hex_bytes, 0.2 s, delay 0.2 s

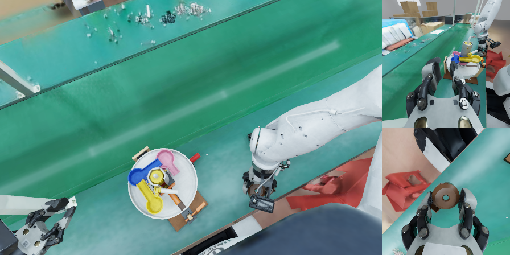R 228 831 50, 3 87 -49, -95 18 27, 65. L -297 580 1, 62 8 78, 78 0 -62, 19. Camera 910, 0 95 33, 100 0 0

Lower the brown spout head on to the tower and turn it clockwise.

90E9556507467D993ACD3800800800800800800D5F
